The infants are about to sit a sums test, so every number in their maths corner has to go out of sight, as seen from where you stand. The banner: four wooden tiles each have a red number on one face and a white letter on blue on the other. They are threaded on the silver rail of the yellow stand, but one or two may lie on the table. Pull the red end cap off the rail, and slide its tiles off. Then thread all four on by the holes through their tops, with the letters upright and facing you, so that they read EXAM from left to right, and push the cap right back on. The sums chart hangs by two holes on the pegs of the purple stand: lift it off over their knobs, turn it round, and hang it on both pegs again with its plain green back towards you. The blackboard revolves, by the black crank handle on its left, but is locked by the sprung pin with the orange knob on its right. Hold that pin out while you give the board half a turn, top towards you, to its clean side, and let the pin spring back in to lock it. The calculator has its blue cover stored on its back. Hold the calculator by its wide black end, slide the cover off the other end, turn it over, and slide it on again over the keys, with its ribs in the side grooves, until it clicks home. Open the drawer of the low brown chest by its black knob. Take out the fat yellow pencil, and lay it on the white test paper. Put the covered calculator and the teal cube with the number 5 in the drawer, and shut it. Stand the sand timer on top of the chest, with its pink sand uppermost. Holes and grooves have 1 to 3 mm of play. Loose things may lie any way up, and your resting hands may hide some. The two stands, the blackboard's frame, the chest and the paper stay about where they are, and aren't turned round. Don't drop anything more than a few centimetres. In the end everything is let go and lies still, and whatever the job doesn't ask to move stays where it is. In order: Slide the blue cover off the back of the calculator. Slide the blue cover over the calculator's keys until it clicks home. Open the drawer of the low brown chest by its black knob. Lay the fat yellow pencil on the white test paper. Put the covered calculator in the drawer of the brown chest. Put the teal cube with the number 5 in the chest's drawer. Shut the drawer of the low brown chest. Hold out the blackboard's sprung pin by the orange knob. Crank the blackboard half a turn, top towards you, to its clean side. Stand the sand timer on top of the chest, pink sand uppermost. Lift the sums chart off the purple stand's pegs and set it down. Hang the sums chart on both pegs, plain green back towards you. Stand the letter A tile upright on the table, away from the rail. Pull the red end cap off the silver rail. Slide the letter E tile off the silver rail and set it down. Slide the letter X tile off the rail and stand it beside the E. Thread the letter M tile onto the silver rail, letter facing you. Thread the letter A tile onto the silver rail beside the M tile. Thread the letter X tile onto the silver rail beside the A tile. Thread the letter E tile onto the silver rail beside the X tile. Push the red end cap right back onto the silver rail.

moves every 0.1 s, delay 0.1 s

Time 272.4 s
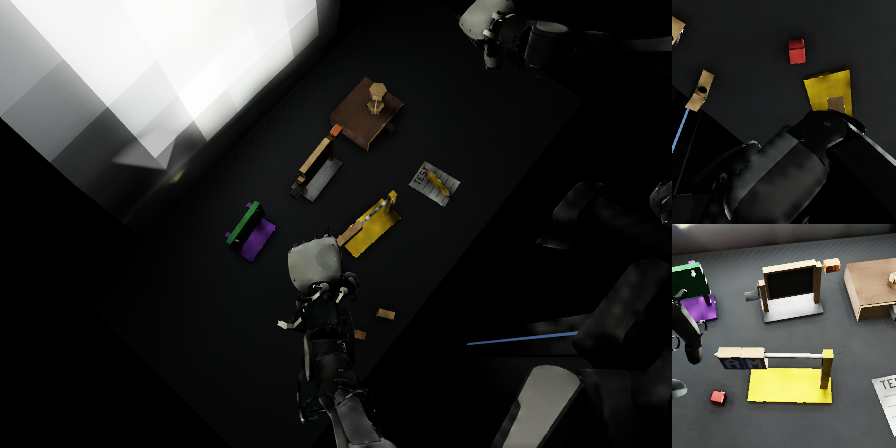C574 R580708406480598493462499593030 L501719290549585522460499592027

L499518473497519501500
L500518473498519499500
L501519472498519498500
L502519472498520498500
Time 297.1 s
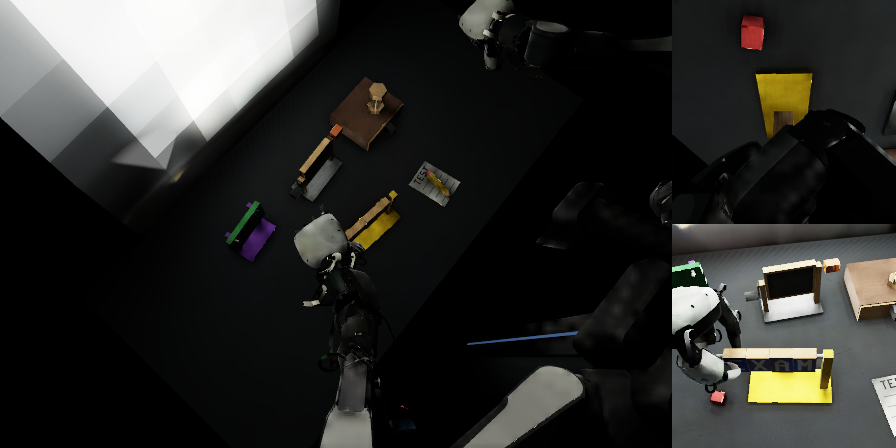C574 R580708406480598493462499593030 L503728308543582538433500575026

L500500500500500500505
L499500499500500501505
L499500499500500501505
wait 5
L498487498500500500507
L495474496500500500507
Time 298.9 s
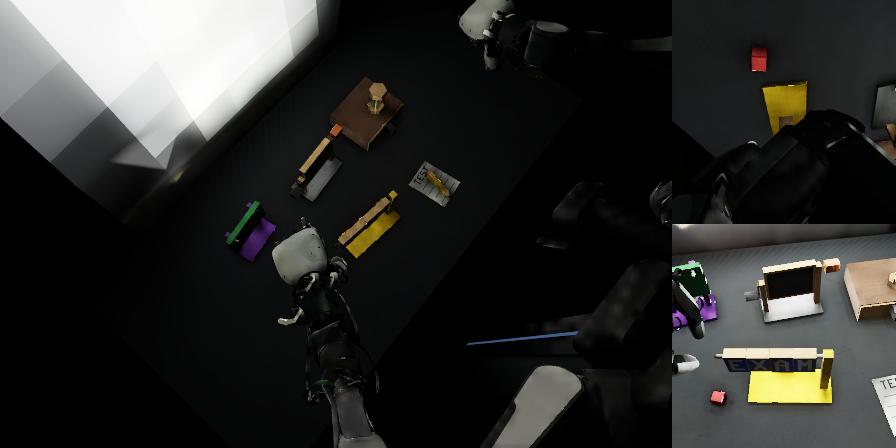C574 R580708406480598493462499593030 L493722298542583537438497578030

L501536489498506499500
L505538491498506499500
L505526494498504498500
L506520497499503498500
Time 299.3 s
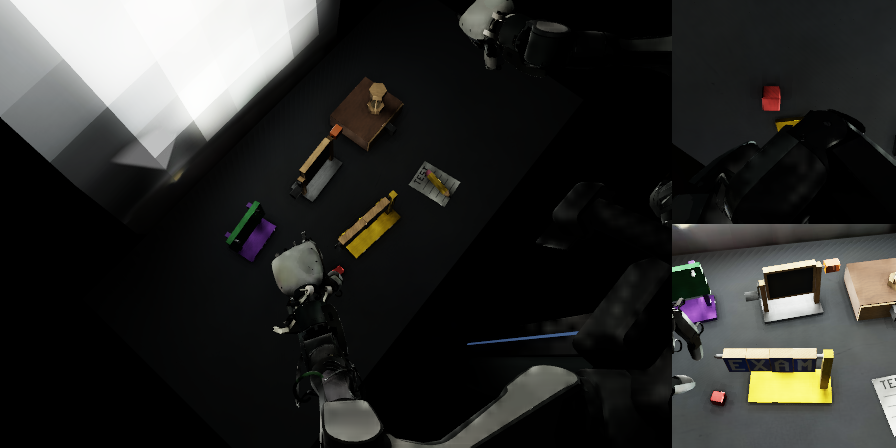C574 R580708406480598493462499593030 L493733294545583532443499582030

L506518499500503499500
L505517500
L507516499499502499500
L506512500500502499500
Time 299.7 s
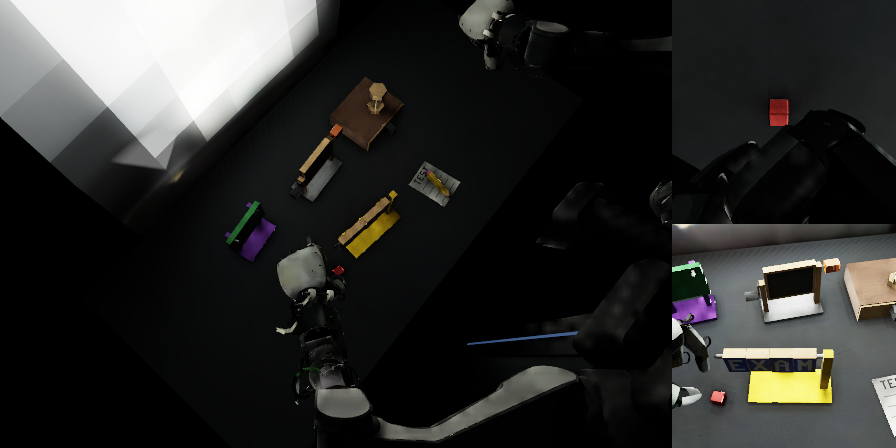C574 R580708406480598493462499593030 L495739294547582531446500584030

L503509500
L502509500500501499500
L503509499
L503509499500502499500
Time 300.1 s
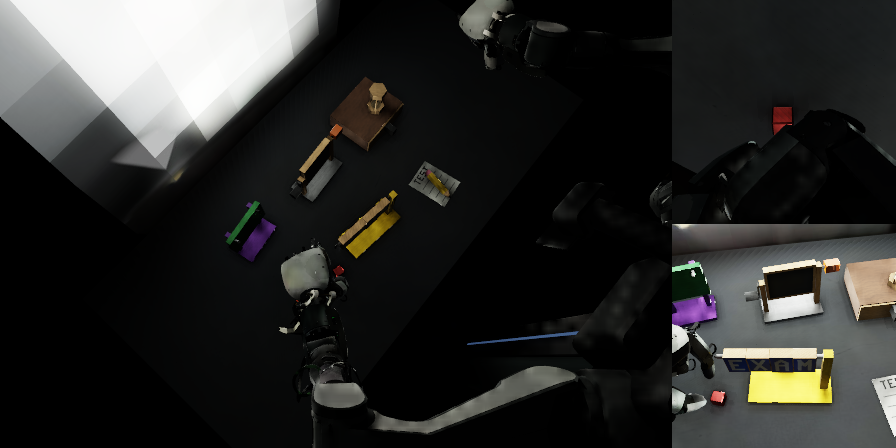C574 R580708406480598493462499593030 L496743294548582530447500585030

L503508500
L501505500
hold
hold
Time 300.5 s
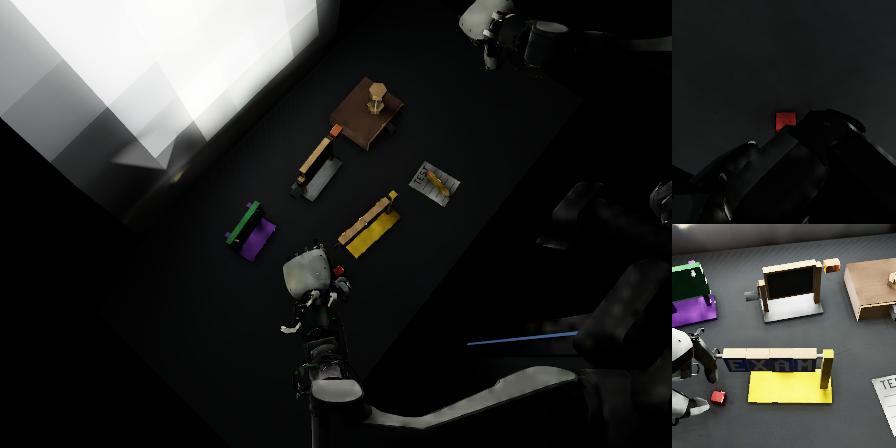C574 R580708406480598493462499593030 L497745294550581530449500586030

hold
L501507502500500500507
L503512503500499500507
L505513503499499500506
L506511503499499499505
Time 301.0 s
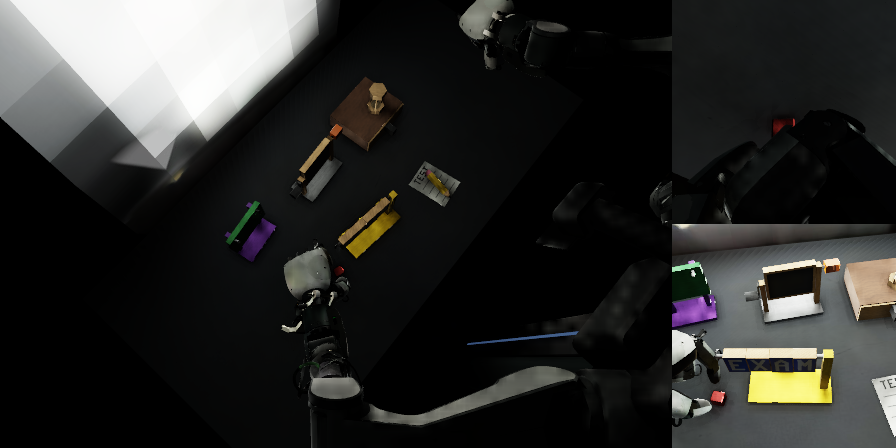C574 R580708406480598493462499593030 L498747294549582530448500586032

L504509502500500499505
L502509501500500500505
L502508501500500500505
L503508501
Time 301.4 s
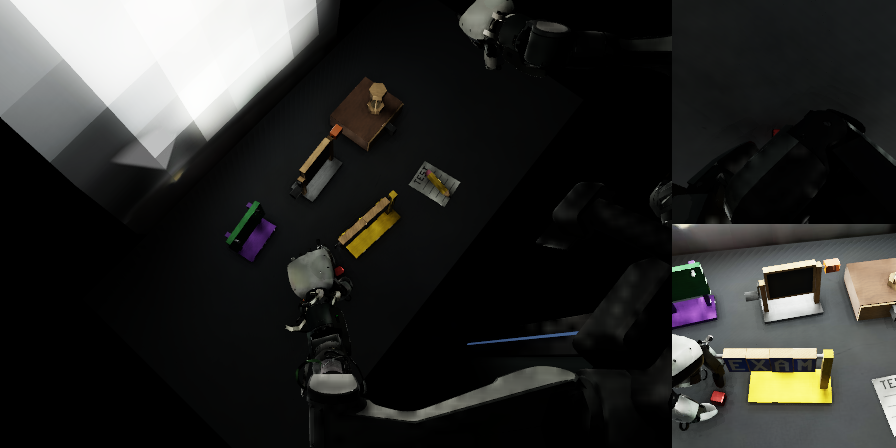C574 R580708406480598493462499593030 L499751295549582530448500585032

L502508501
L501505501
L500502501
hold
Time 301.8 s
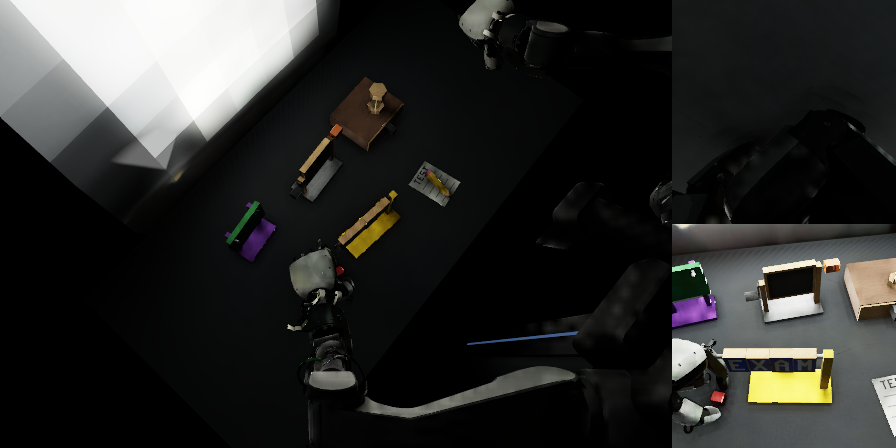C574 R580708406480598493462499593030 L500753295550581530448501585033

hold
L499501500500500500464
L499501500500500500464
L500500500500500500480
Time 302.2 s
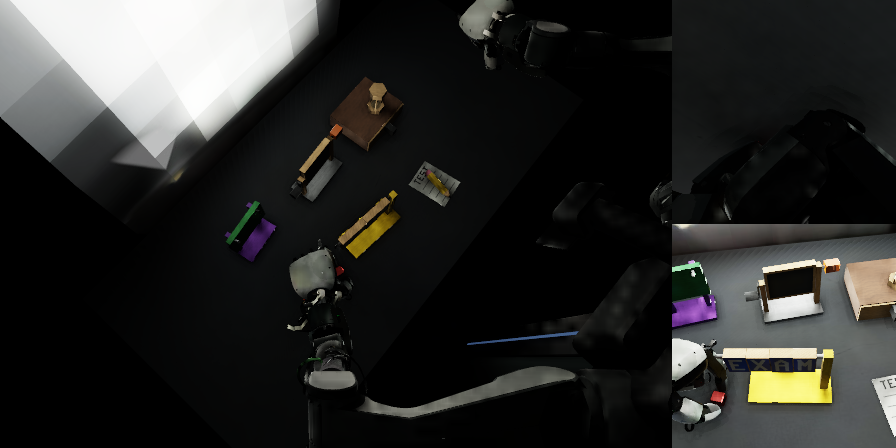C574 R580708406480598493462499593030 L499753295550582530448500585020

L501500500500500500487
L501500500500500500487
L500500500500500500487
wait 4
L500485500
L500471499
L487459497500496499490
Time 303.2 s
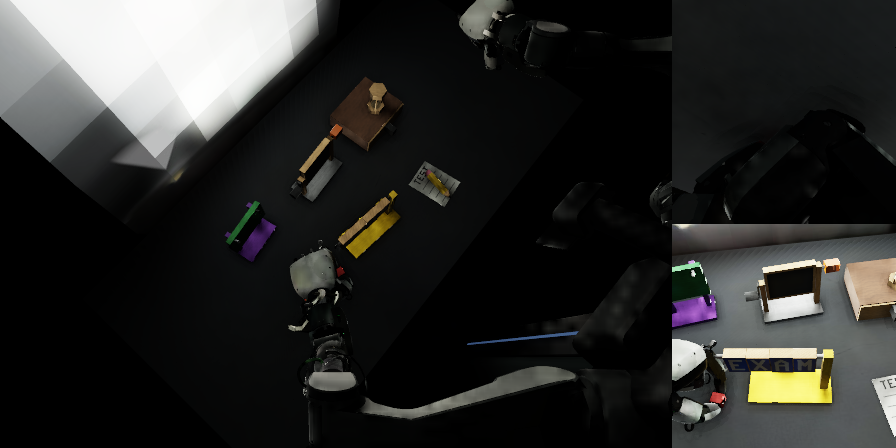C574 R580708406480598493462499593030 L500751295550581529448502585018

L473455493500491498490
L467453494500489501490
L468453496500489505490
L484463504501492504490
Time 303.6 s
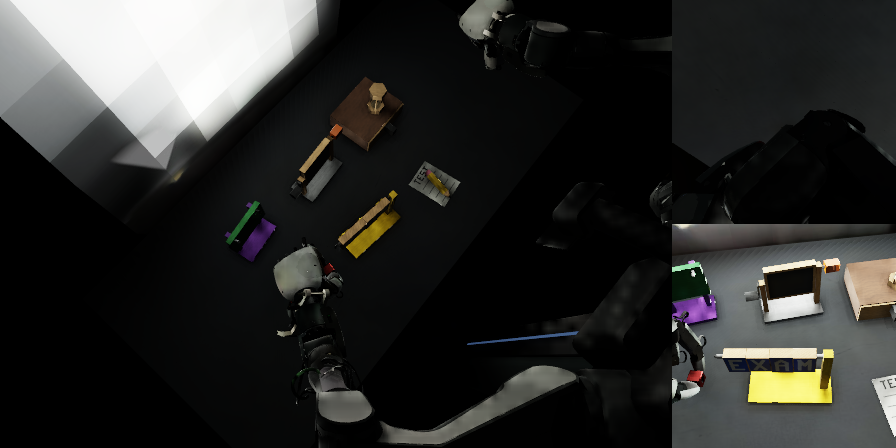C574 R580708406480598493462499593030 L491733294547581535438502578018

L496475509501494502490
L505488511501496500490
L509496509
L509500507
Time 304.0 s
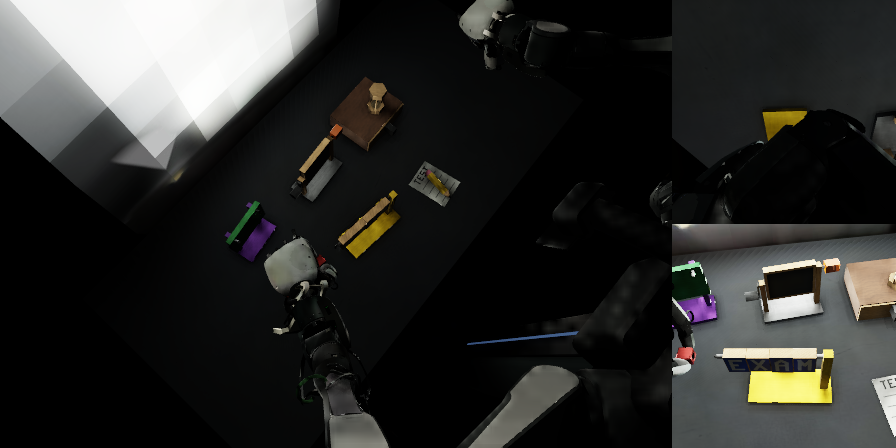C574 R580708406480598493462499593030 L490727296542582538434499575018

L508501506
L508501506
L507501506
L506501504
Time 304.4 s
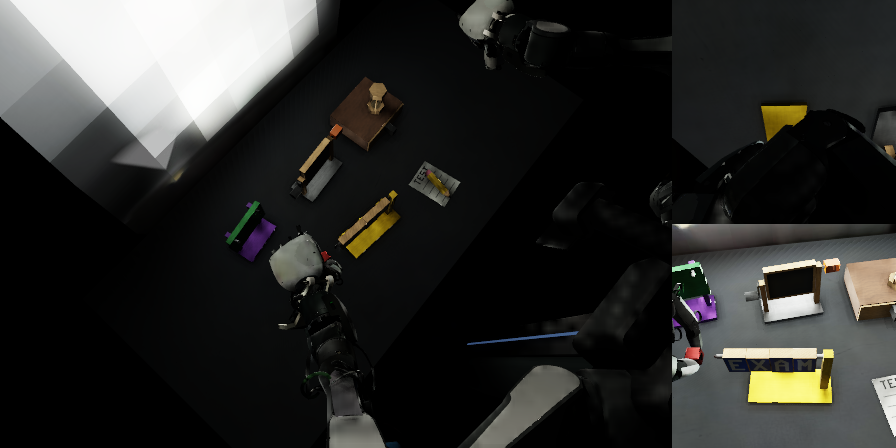C574 R580708406480598493462499593030 L492728298542582538433499574018

L504501502
L502500501
hold
hold
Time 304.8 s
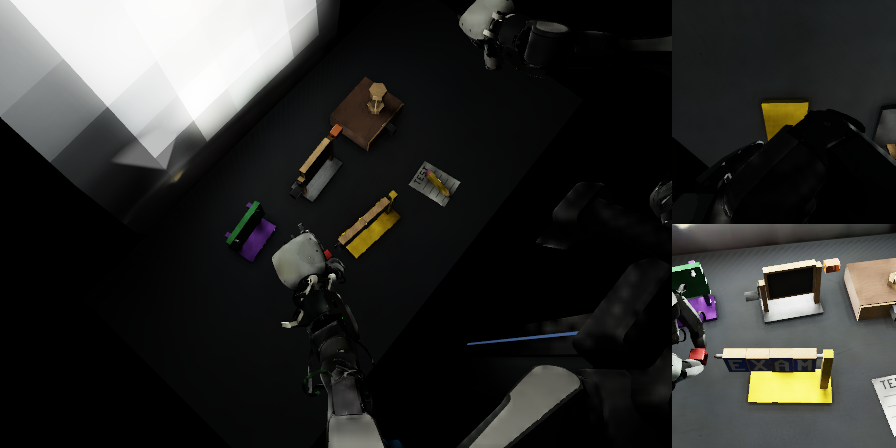C574 R580708406480598493462499593030 L493728299543582538433500574018

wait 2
L502500502
L504500504
L506500505
L508500506
L506500505
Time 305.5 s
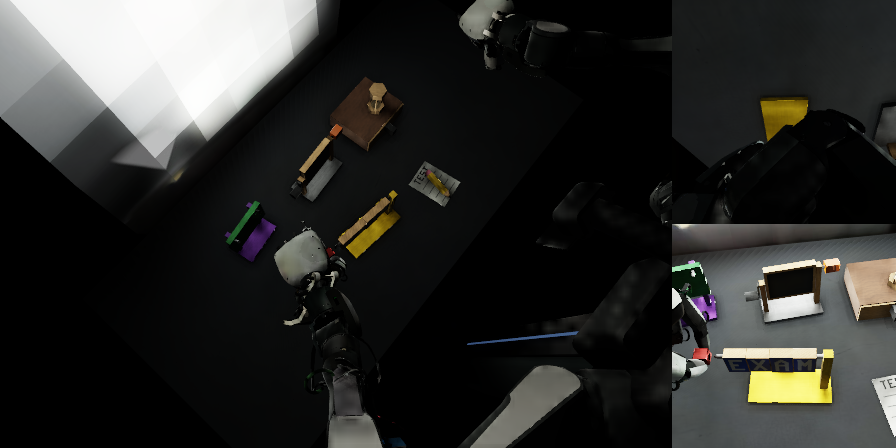C574 R580708406480598493462499593030 L495728300542582538433499574018

L506500505
L506500505
L505500504
L504500503
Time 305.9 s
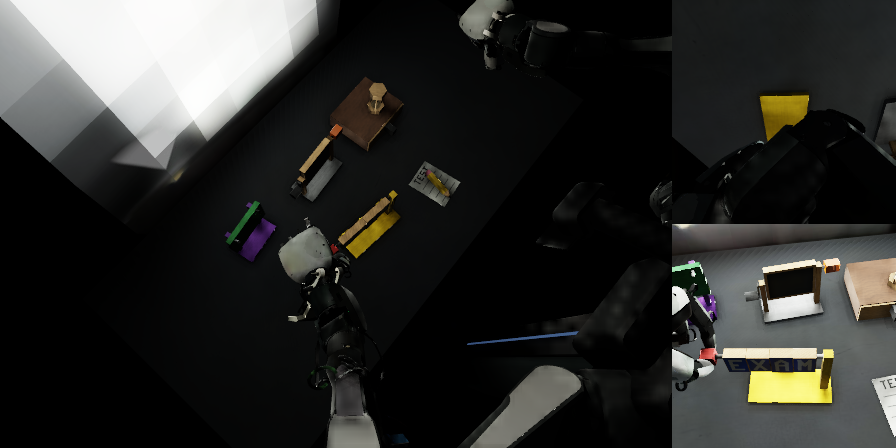C574 R580708406480598493462499593030 L496728302542582538433499574018

hold
hold
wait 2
L503500502
L505500504
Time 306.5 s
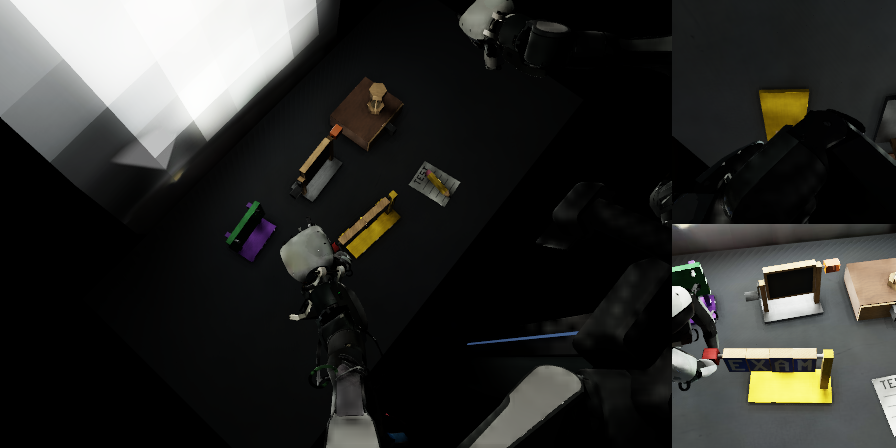C574 R580708406480598493462499593030 L497728302542582539433499574018

L505500505
L504500503
hold
hold
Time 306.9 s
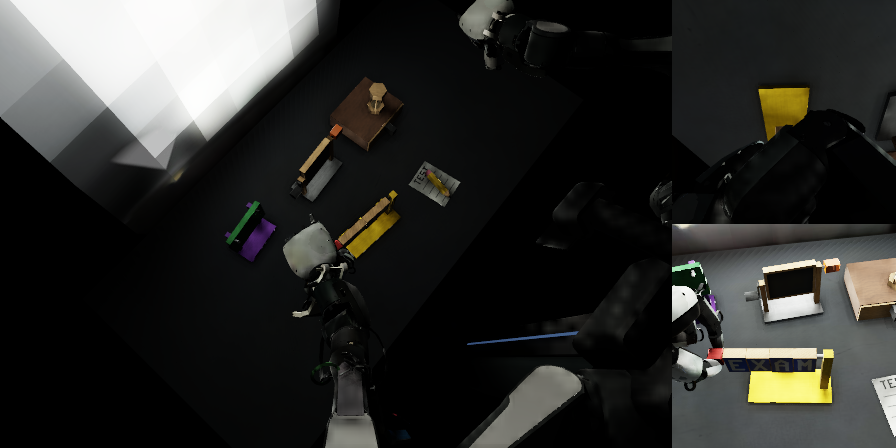C574 R580708406480598493462499593030 L498728304543582539433500574018

hold
L500501500500500500520
L500501500500500500520
L500500500500500500515
L499500500500500500509
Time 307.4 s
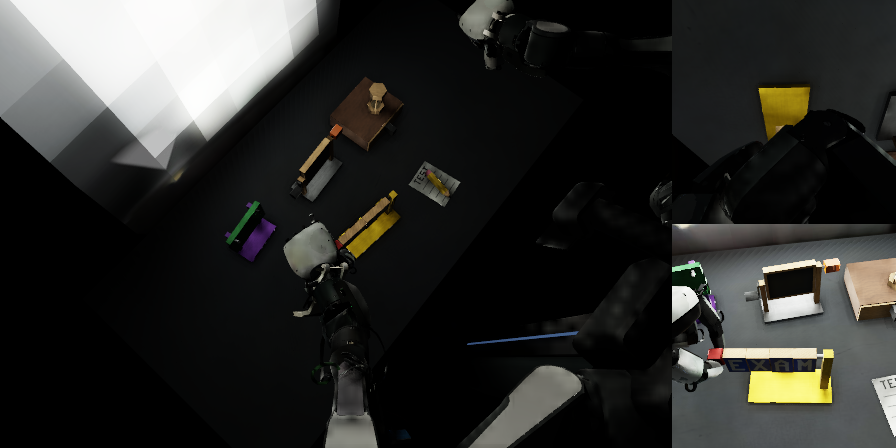C574 R580708406480598493462499593030 L499728304543582539433500574022

L499500500500500500507
L498500499500500500505
L499500500500500500505
L499500500500500500505
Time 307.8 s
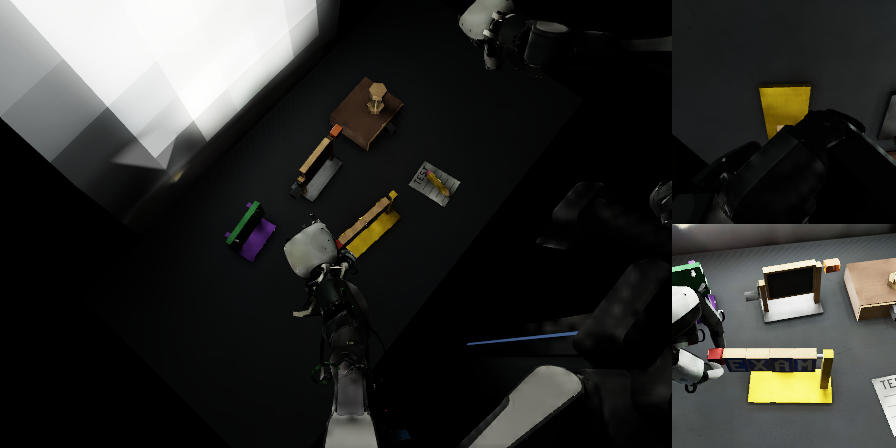C574 R580708406480598493462499593030 L499728304543582539434500575025

L494499495
L490500491
L487501489
L490500492
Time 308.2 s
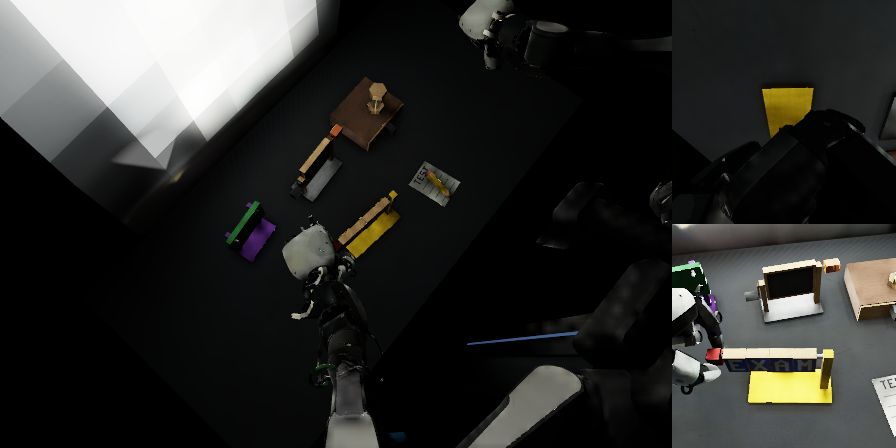C574 R580708406480598493462499593030 L498728302545581538434501575026

L491500494
L492499495
L492500494
L492499494
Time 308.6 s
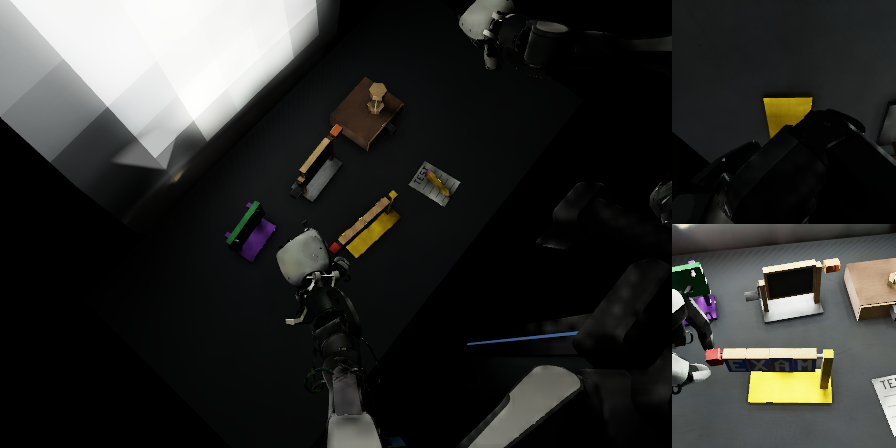C574 R580708406480598493462499593030 L495728300544581538434501575026

L492499494
L492499494
L494500496
L496500498
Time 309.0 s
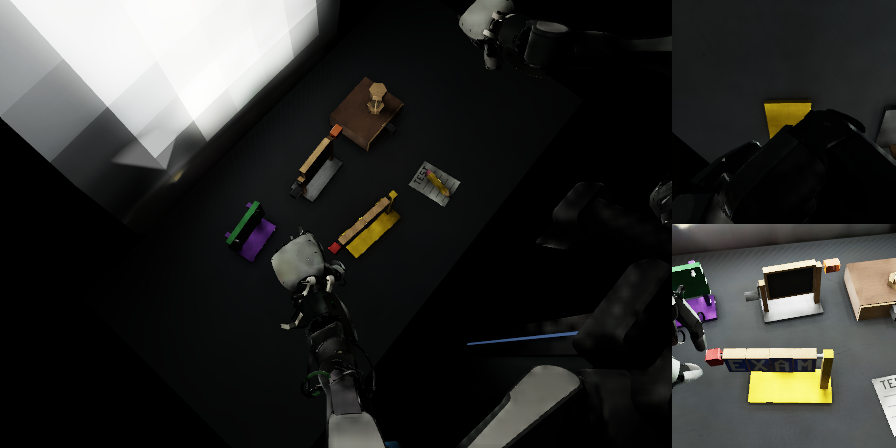C574 R580708406480598493462499593030 L493728298544581538434501575026

L498499499
hold
hold
hold
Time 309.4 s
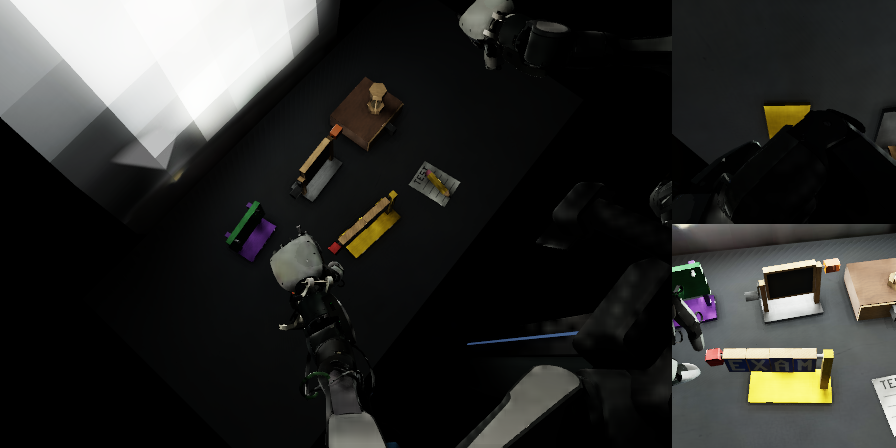C574 R580708406480598493462499593030 L493728298544582538434501575026

hold
L500500500500499500478
L500500500500499500478
L500500501500500500487
hold
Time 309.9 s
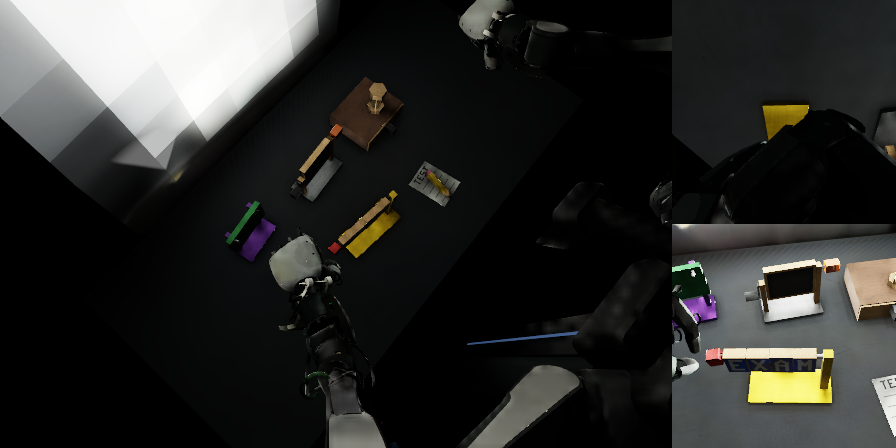C574 R580708406480598493462499593030 L492728298543581539433500574009

hold
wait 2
L503500503
L506500505
L507499506
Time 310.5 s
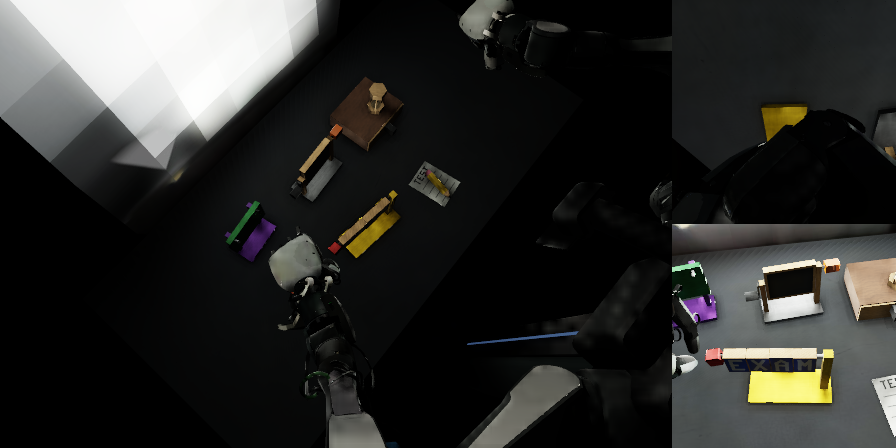C574 R580708406480598493462499593030 L492728298542582538433500574006

L509500506
L508500506
L508500506
L508500506
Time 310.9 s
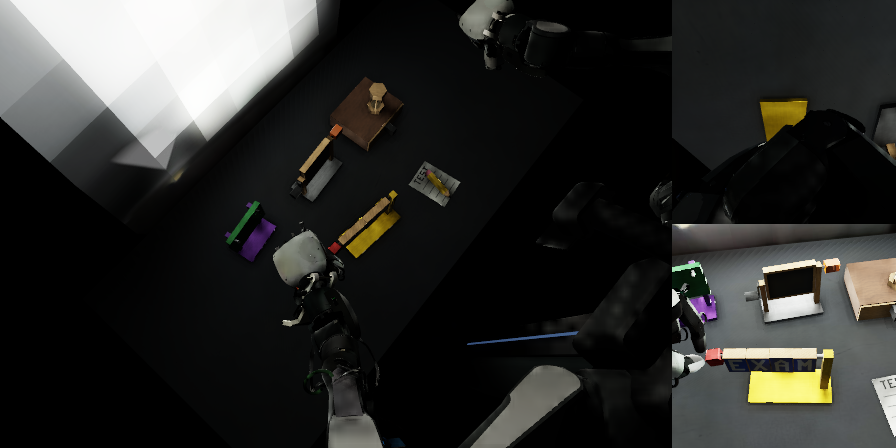C574 R580708406480598493462499593030 L494728300542582538433499574006

L506500504
L505500503
L503500501
L502500501
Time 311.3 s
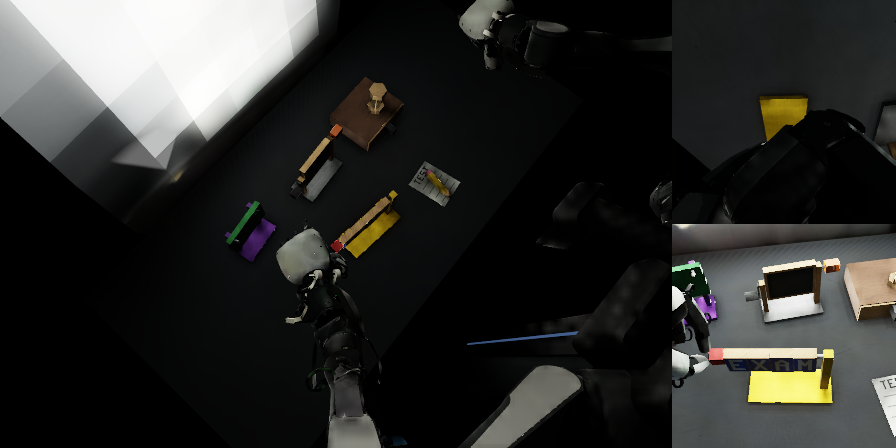C574 R580708406480598493462499593030 L495728301542583538433499574006

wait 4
L503500502
L505500503
L504500503
L503500502
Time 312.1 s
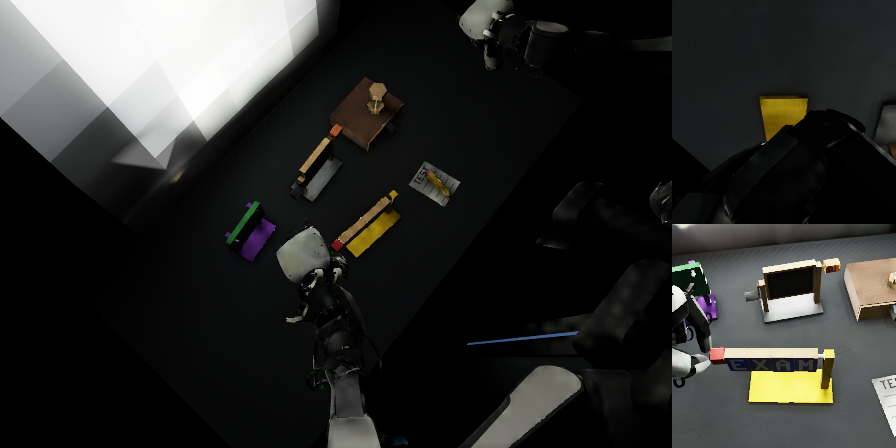C574 R580708406480598493462499593031 L495728301542583538433499574006

L502500501
L502500501
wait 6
L493493494
L486485487
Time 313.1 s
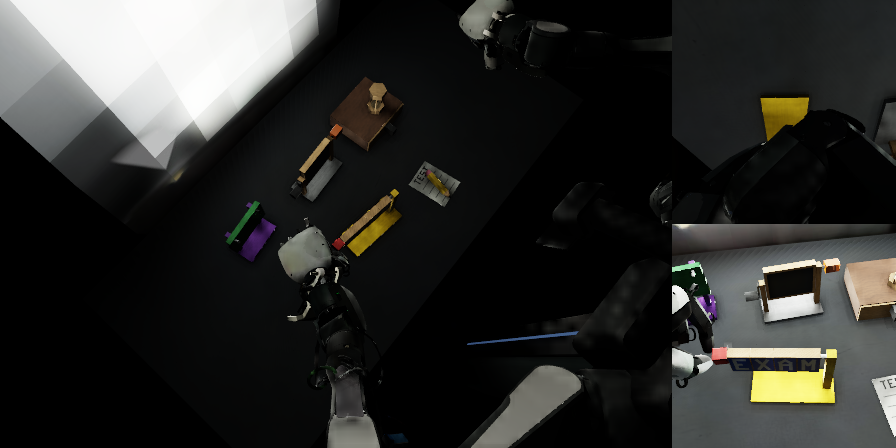C574 R580708406480598493462499593031 L496727302543582538433500574006

L479474484
L474466484498500503500
L465471485497500502500
L457479485497500501500
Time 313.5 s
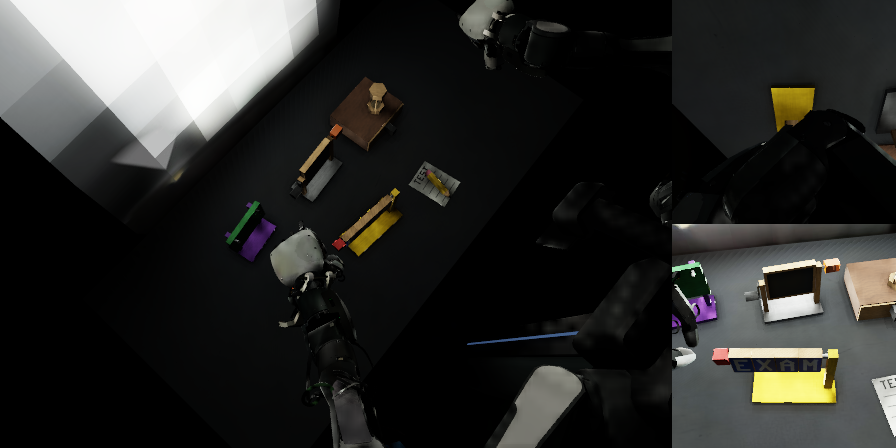C574 R580708406480598493462499593031 L493719298547580537435504576006

L461489487496500503500
L461495487493497505500
L460496489492493502500
L462496490492492500500
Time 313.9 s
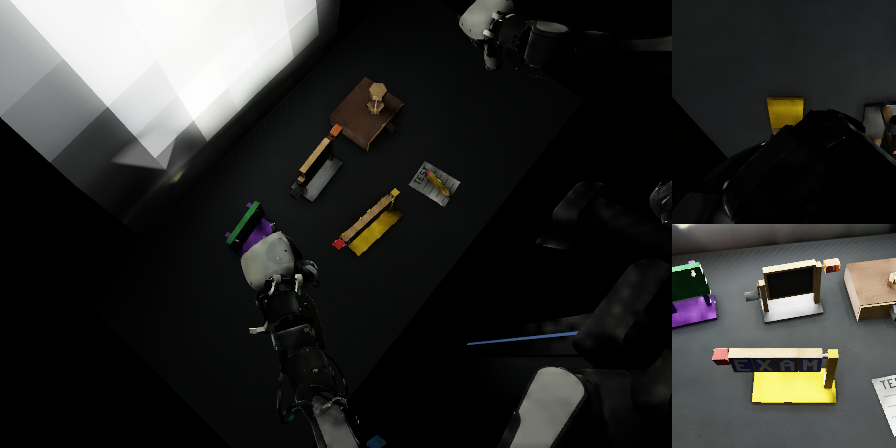C574 R580708406480598493462499593031 L481715294548582532434509574006

L459497489491490501500
L458498488490490501500
L466497492493491498500
L471492495497487495500
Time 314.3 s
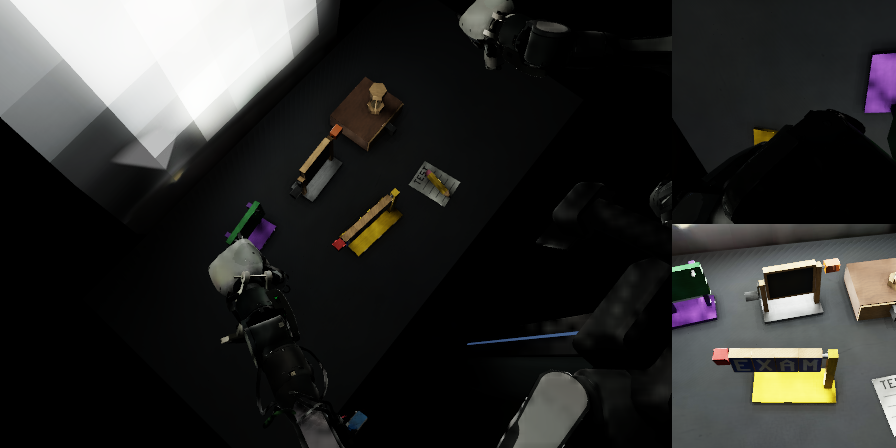C574 R580708406480598493462499593031 L467715289542587525426517565006

L466494490494487500500
L467496489493490503500
L467494486494488505500
L466493484495485506500
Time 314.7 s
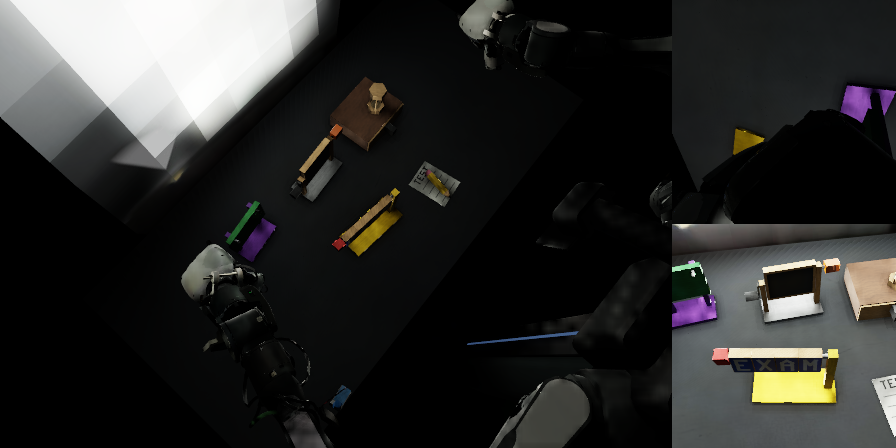C574 R580708406480598493462499593031 L456713286539588526416522550006

L474495487496490505500
L474494486495489506500
L470493483495484507500
L467491482494483508500
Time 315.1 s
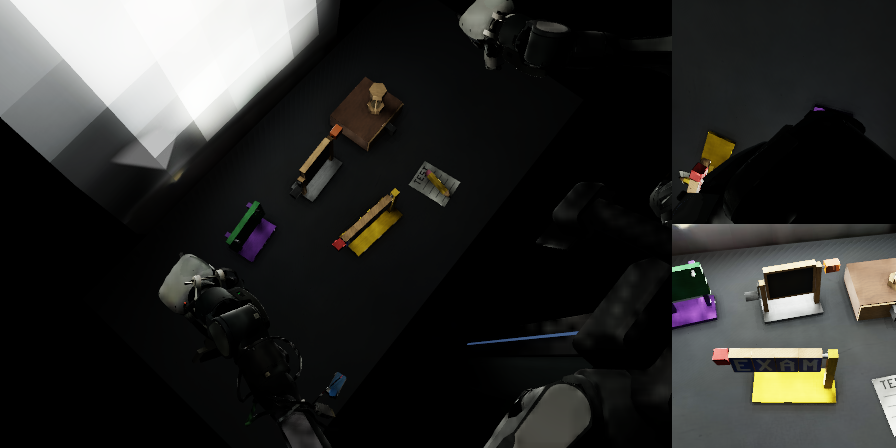C574 R580708406480598493462499593031 L446711282528592527408518534006

L467491480493483508500
L479494488496489505500
L483495491496491505500
L482495490497490505500
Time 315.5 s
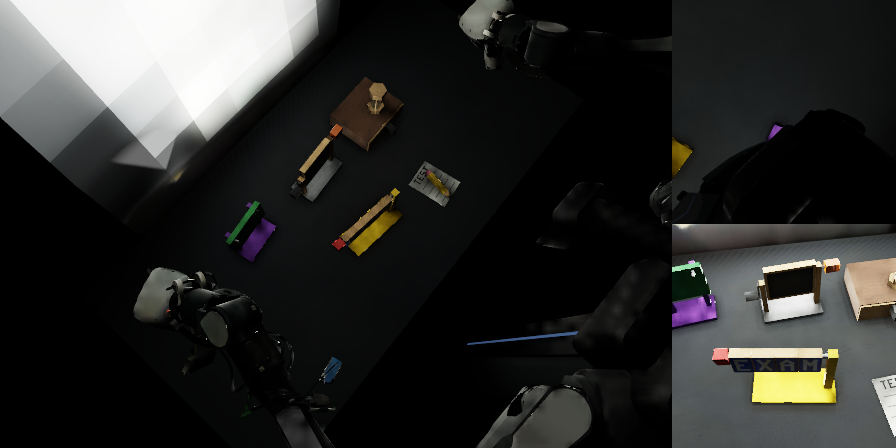C574 R580708406480598493462499593031 L436708276514596524402511514006

L481495489496490506500
L487497490497493503500
L490498491497495502500
L490497493498494503500
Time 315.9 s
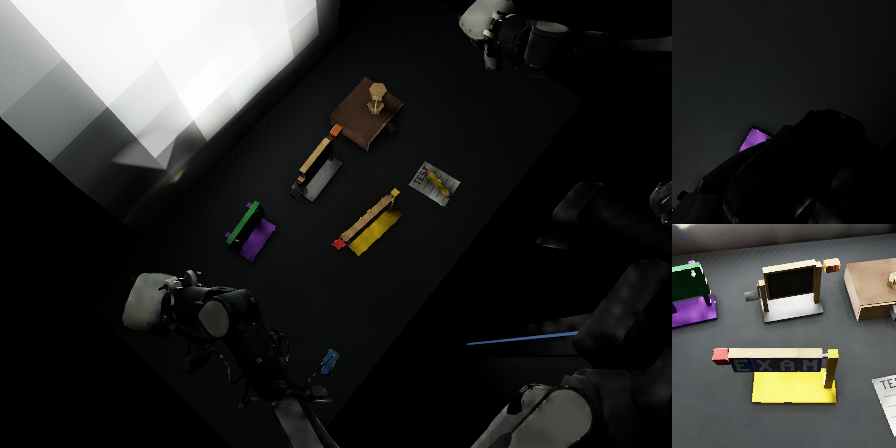C574 R580708406480598493462499593031 L431706274506597523400506503006

L490497492498494503500
L491498492498495502500
L492498493498495502500
L491498493498495502500
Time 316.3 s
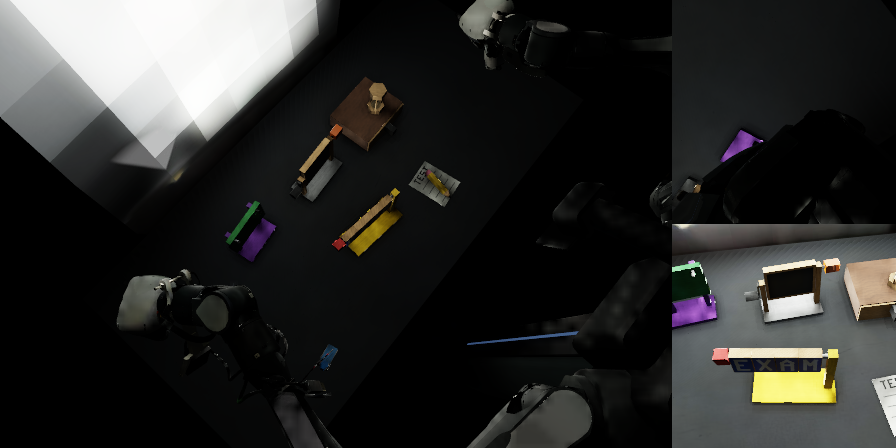C574 R580708406480598493462499593031 L428705273502598521400502497006

L492498493498496502500
L493498494498497502500
L496499494
L498500496
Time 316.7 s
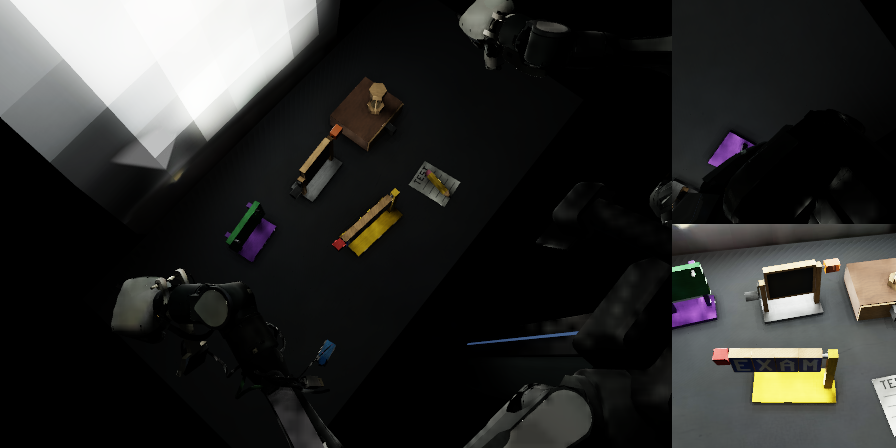C574 R580708406480598493462499593031 L426704272498598519400500493006

L498501496
L498501496
L498500496
L498500497
L499500498
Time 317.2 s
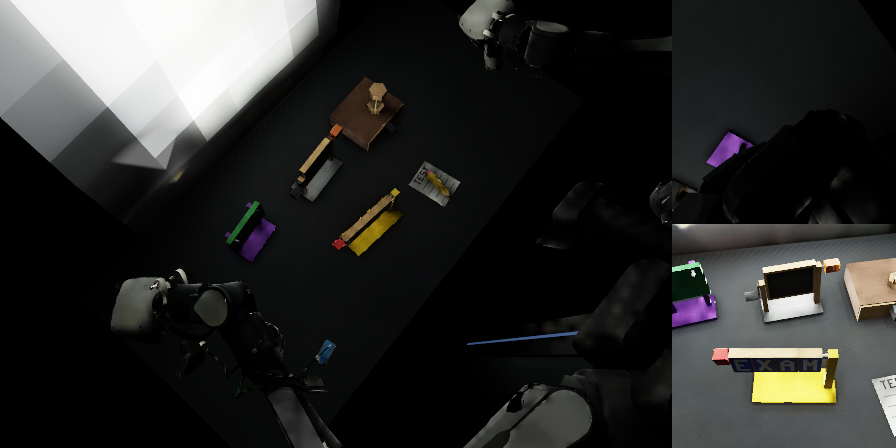C574 R580708406480598493462499593031 L425704271498598519400499492006

L499500498
hold
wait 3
L500500500500500500535
L500500500500500500535
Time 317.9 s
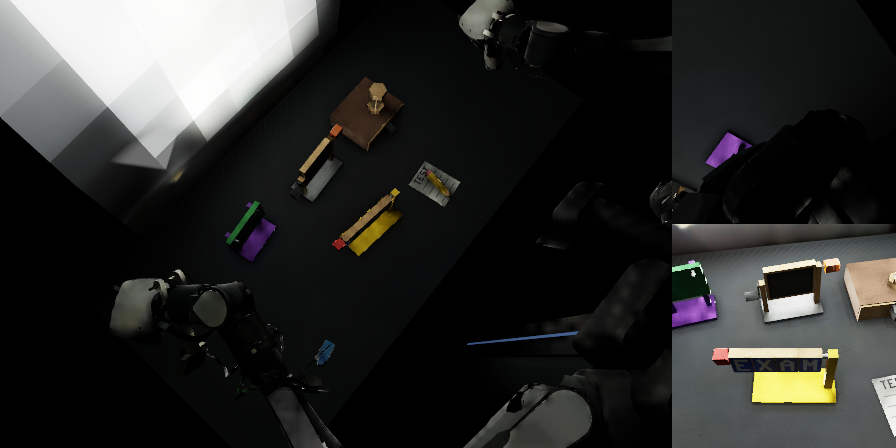C574 R580708406480598493462499593031 L425704271498598519400499492011

L500500500500500500525
L500500500500500500515
L500500500500500500510
L500500500500500500507
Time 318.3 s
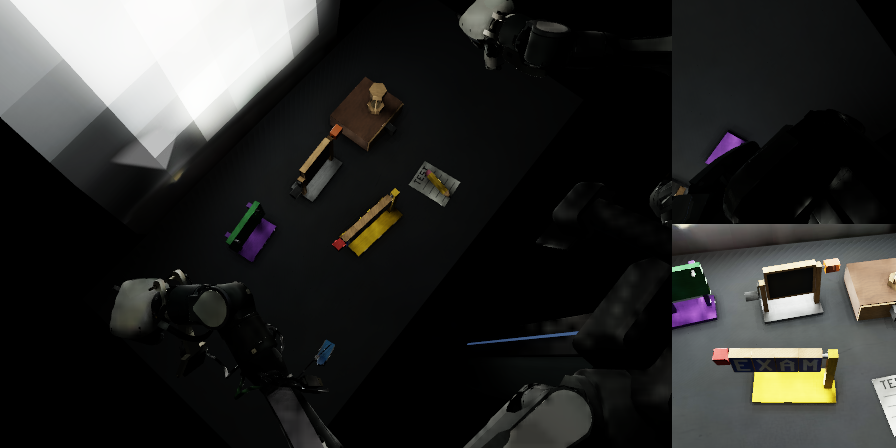C574 R580708406480598493462499593031 L425704271498598519400499492029

L500500500500500500506
L500500500500500500505
L500500500500500500505
hold
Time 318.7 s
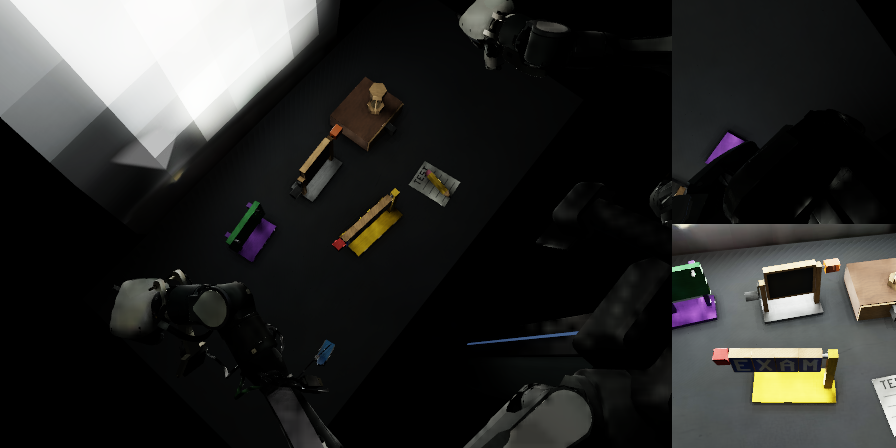C574 R580708406480598493462499593031 L425704271498598519400499492031

hold
hold
hold
hold
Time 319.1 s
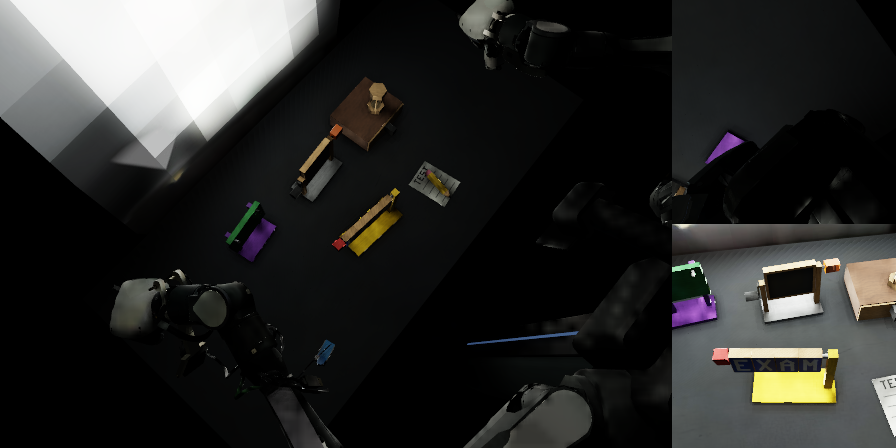C574 R580708406480598493462499593031 L425704271498598519400499492032

hold
hold
hold
hold
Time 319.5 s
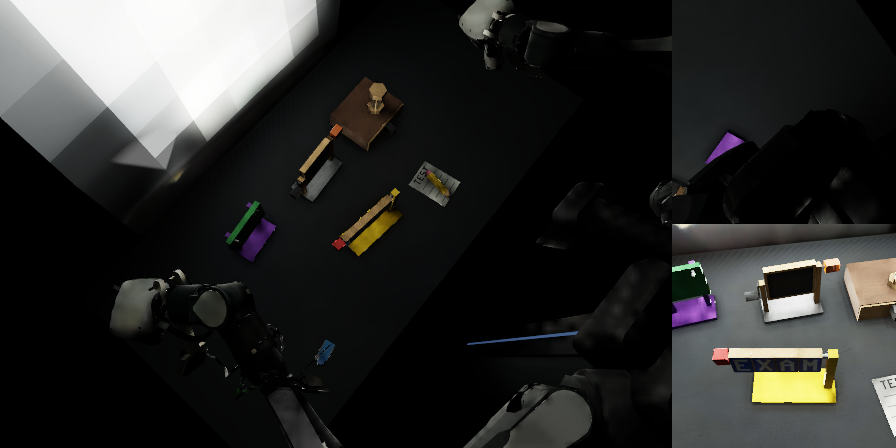C574 R580708406480598493462499593031 L425704271498598519400499492032

hold
hold
hold
hold
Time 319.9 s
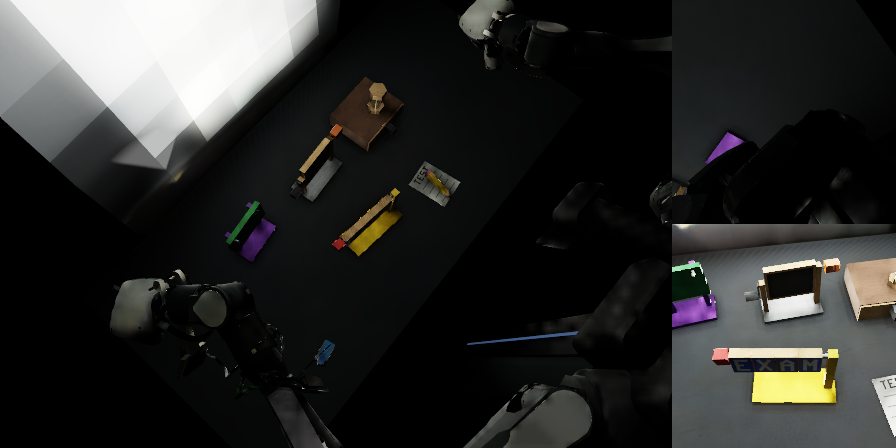C574 R580708406480598493462499593031 L425704271498598519400499492032

done
